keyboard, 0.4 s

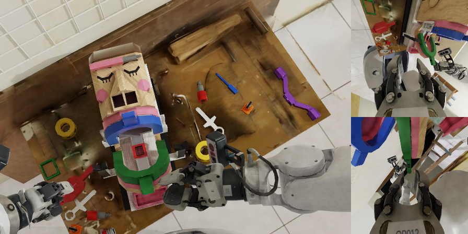R -20 860 95, -96 27 -2, 20 65 -74, 25. L -208 862 87, 40 85 35, 70 -53 48, 35. Camera 1114, 0 97 26, 100 0 0

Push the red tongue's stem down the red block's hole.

R> d2
